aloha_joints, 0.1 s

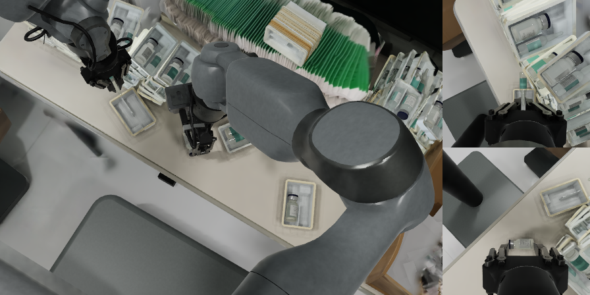R joints 25 78 -101 77 30 -8 -46, 413 26 21, -15 15 -98, 70 71 0, 53. L joints -48 -65 127 -97 140 -12 -30, 419 201 80, 0 -1 -100, 90 -43 0, 10. Camera 144 -200 1095, 26 15 -96, 50 -87 0
[-0.837, -1.133, 2.225, -1.697, 2.446, -0.204, -0.520, 0.12, 0.439, 1.357, -1.760, 1.347, 0.519, -0.137, -0.810, 0.59]

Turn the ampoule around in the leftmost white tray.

[-0.837, -1.133, 2.225, -1.697, 2.446, -0.204, -0.520, 0.00, 0.439, 1.357, -1.760, 1.347, 0.519, -0.137, -0.810, 0.75]
